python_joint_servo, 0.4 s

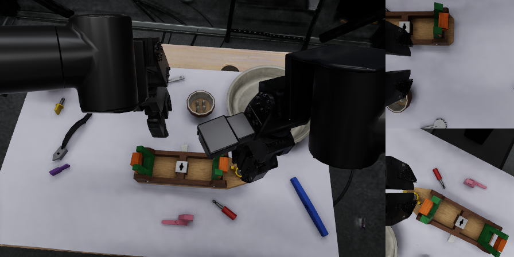R joints -115 -38 111 -124 -44 47 56, 348 -67 151, -14 13 -98, 89 45 -7, 5. L joints -114 33 -116 -106 -122 -56 40, 451 107 127, 0 -14 -99, 100 -2 0, 25. Camera 155 21 759, 41 3 -91, 7 -100 0
right.servo_j([-2.003, -0.658, 1.938, -2.162, -0.772, 0.829, 0.969])
right.gripper.move(0.005)
left.servo_j([-1.991, 0.575, -2.020, -1.850, -2.126, -0.976, 0.701])
left.gripper.move(0.025)

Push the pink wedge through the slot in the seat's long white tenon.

right.servo_j([-1.992, -0.675, 1.963, -2.141, -0.736, 0.772, 0.991])
right.gripper.move(0.004)
